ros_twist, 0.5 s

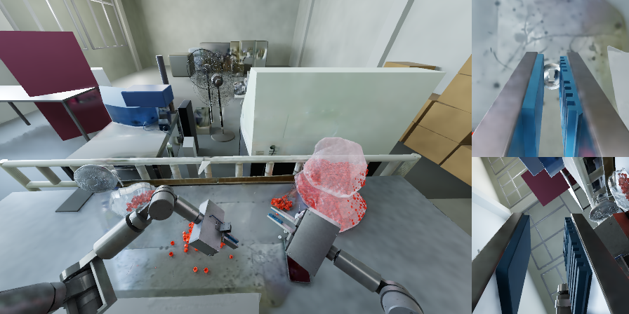R 352 -122 277, 69 73 -5, -45 38 -81, 18. L 319 5 146, -10 -66 -75, -99 4 9, 8. Base. Camera 55 -1 727, 80 0 -61, 1 -100 0

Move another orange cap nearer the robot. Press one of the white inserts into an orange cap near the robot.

right_twist: {linear: {x: 0.000, y: 0.000, z: 0.000}, angular: {x: 0.00, y: 0.00, z: 0.00}}
right_gripper: {position: 0.019}
left_twist: {linear: {x: -0.047, y: 0.222, z: -0.181}, angular: {x: 0.96, y: -0.50, z: -0.70}}
left_gripper: {position: 0.003}
cmd_vel: {linear: {x: 0.000, y: 0.000}, angular: {z: 0.000}}
